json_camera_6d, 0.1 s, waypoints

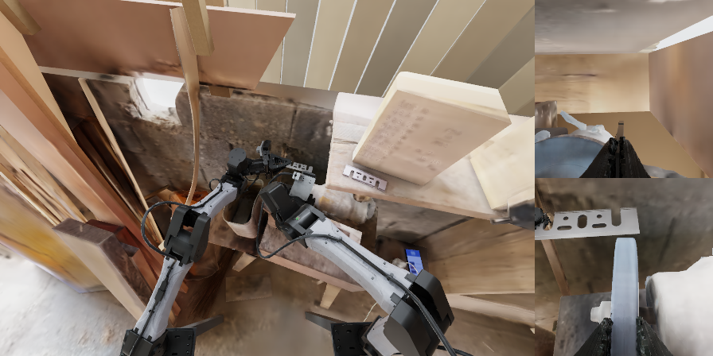R 110 40 688, 33 -39 86, 92 33 -21, 15. L 75 -57 769, 99 -14 2, -5 -48 -87, 4. Camera 785, 1 -50 -87
{"right": {"position": [0.110, 0.040, 0.688], "rotation": [0.206, -0.860, -0.466, 0.920, 0.332, -0.206], "gripper": 0.015}, "left": {"position": [0.075, -0.057, 0.769], "rotation": [-0.130, -0.864, 0.487, -0.052, -0.484, -0.873], "gripper": 0.004}}

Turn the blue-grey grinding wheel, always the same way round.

{"right": {"position": [0.105, 0.058, 0.676], "rotation": [0.206, -0.875, -0.437, 0.915, 0.330, -0.231], "gripper": 0.039}, "left": {"position": [0.075, -0.056, 0.784], "rotation": [-0.163, -0.842, 0.514, -0.037, -0.515, -0.856], "gripper": 0.000}}
